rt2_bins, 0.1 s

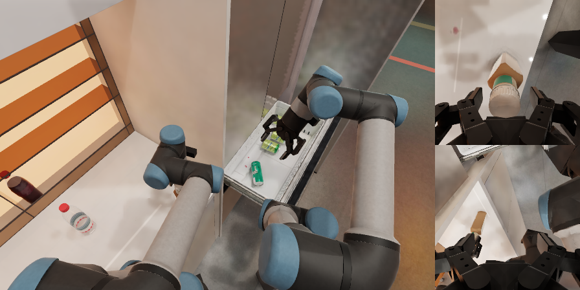R 259 -184 629, -4 50 -87, -97 -24 -9, 85. L 358 141 441, -6 6 -100, -69 -72 0, 65. Camera -126 198 1313, 55 -25 -79, -41 -91 0

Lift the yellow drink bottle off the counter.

0 127 129 129 131 130 126 0 128 128 127 128 128 128 60
